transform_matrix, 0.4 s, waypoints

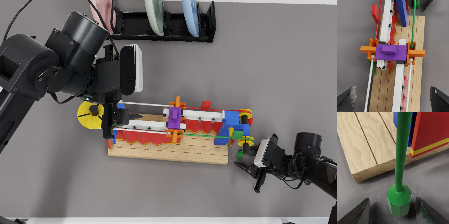R 241 -237 11, 33 69 -64, 89 -45 -3, 38. L 265 47 319, 15 -58 -80, -99 -4 -16, 59. Camera -5 9 853, 42 -4 -91, 0 -100 4
right matrix: 0.305 0.894 0.328 0.241 0.564 -0.447 0.694 -0.237 0.767 -0.026 -0.641 0.011; gripper: 0.038
left matrix: -0.061 -0.986 0.152 0.265 -0.811 -0.040 -0.584 0.047 0.582 -0.159 -0.797 0.319; gripper: 0.059

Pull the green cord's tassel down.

right matrix: 0.269 0.901 0.340 0.244 0.550 -0.434 0.714 -0.233 0.791 -0.005 -0.612 0.018; gripper: 0.040
left matrix: -0.060 -0.987 0.152 0.265 -0.812 -0.041 -0.583 0.047 0.581 -0.158 -0.798 0.319; gripper: 0.060
